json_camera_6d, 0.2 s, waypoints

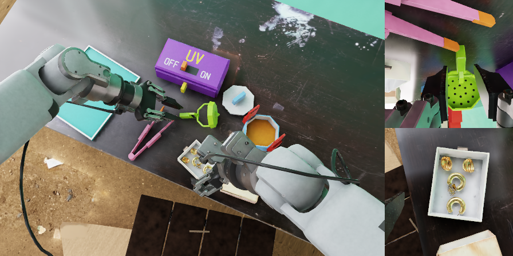R 30 77 807, -35 1 94, 61 -76 23, 100. L -33 -37 876, 74 24 62, 6 -95 30, 24. Camera 863, 0 -29 -96
{"right": {"position": [0.030, 0.077, 0.807], "rotation": [-0.713, -0.650, -0.262, 0.607, -0.759, 0.234], "gripper": 0.100}, "left": {"position": [-0.033, -0.037, 0.876], "rotation": [-0.664, 0.181, 0.725, 0.063, -0.953, 0.296], "gripper": 0.024}}

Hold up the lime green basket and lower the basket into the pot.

{"right": {"position": [0.030, 0.077, 0.807], "rotation": [-0.713, -0.650, -0.261, 0.607, -0.760, 0.234], "gripper": 0.100}, "left": {"position": [-0.026, -0.035, 0.883], "rotation": [-0.665, 0.181, 0.725, 0.061, -0.954, 0.294], "gripper": 0.024}}
